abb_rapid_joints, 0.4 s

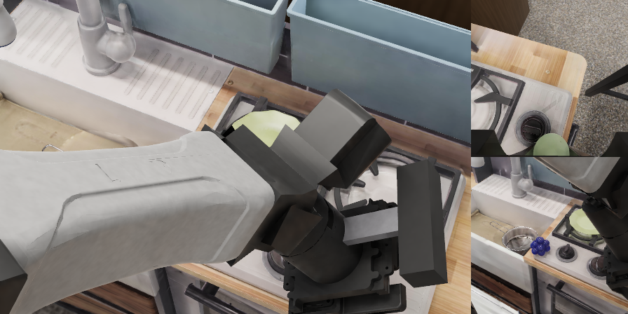R joints -23 85 43 -22 27 42, 248 -160 26, 18 -57 -80, -95 -31 1, 40. Camera 13 -162 606, 49 23 -84, 42 -91 0
MoveAbsJ [-23.0,84.6,42.6,-22.5,27.0,42.3], vmax, fine, tool0;
g_MoveTo 40.1;

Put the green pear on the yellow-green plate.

g_MoveTo 28.9;
